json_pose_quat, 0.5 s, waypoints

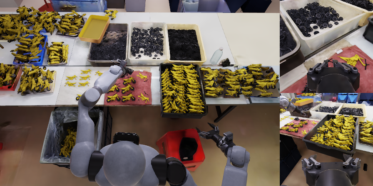R 300 -451 206, 74 32 -59, 39 -92 -1, 90. L 836 46 57, 60 -38 -70, -54 -84 0, 16. Camera -85 -47 1274, 49 1 -87, 5 -100 1
{"right": {"position": [0.300, -0.451, 0.206], "rotation": [0.094, -0.875, -0.174, -0.441], "gripper": 0.090}, "left": {"position": [0.836, 0.046, 0.057], "rotation": [0.108, 0.887, -0.257, 0.369], "gripper": 0.016}}

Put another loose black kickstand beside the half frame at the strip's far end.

{"left": {"position": [0.753, -0.004, 0.061], "rotation": [0.107, 0.895, -0.306, 0.307], "gripper": 0.011}}
